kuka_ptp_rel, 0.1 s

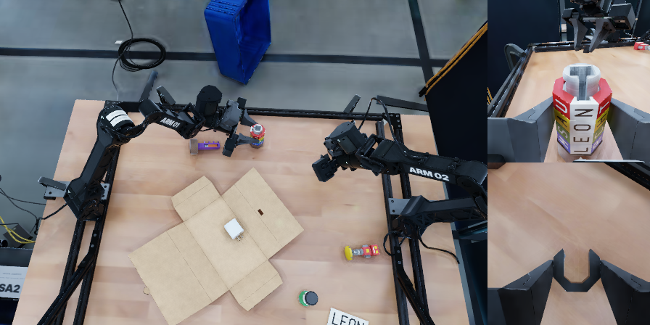R joints -36 75 35 -21 7 14, 196 -242 59, 39 30 -87, 60 -80 -1, 43. L joints 43 133 69 46 51 15, 262 -18 61, -16 -96 -21, -99 17 -1, 44. Camera -224 7 992, 38 1 -92, 5 -100 1

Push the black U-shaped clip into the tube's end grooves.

R: PTP_REL {A1 -0.01, A2 2.05, A3 2.19, A4 -0.07, A5 -0.99, A6 -1.81}
R: GRIP(0.0)
L: GRIP(0.0)
